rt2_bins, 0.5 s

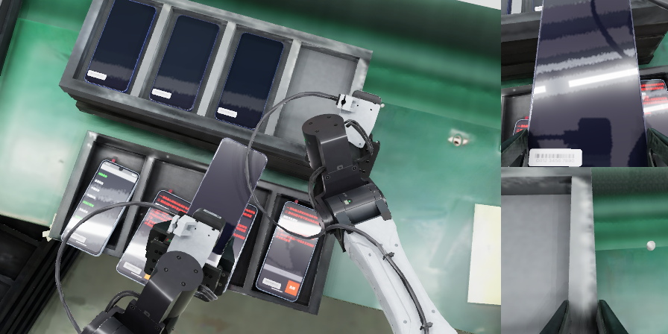R 409 -211 168, 70 -30 -65, -39 -92 0, 18. L 249 32 217, 67 -39 -64, -51 -86 -1, 77. Camera 115 -22 1134, 24 -3 -97, -11 -99 0

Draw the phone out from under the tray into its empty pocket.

0 129 127 129 127 127 126 161 128 128 128 128 128 128 161
